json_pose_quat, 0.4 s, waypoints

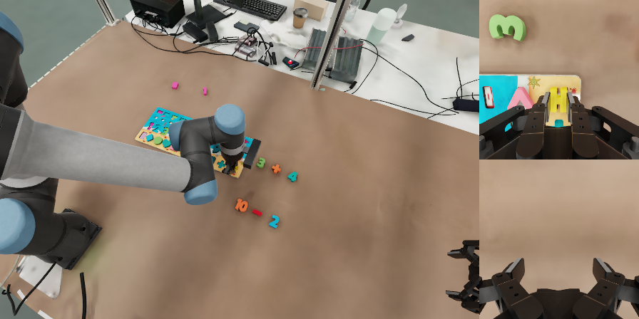R 373 -463 159, 0 1 -100, -100 -1 0, 85. L 452 169 28, 0 0 -100, -100 -8 0, 20. Camera 156 -2 760, 40 20 -89, 44 -90 0
{"right": {"position": [0.373, -0.463, 0.159], "rotation": [0.003, -0.712, 0.702, 0.001], "gripper": 0.085}, "left": {"position": [0.452, 0.169, 0.028], "rotation": [0.003, -0.733, 0.680, 0.000], "gripper": 0.020}}

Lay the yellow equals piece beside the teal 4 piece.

{"left": {"position": [0.451, 0.170, 0.035], "rotation": [0.003, -0.734, 0.679, 0.000], "gripper": 0.000}}
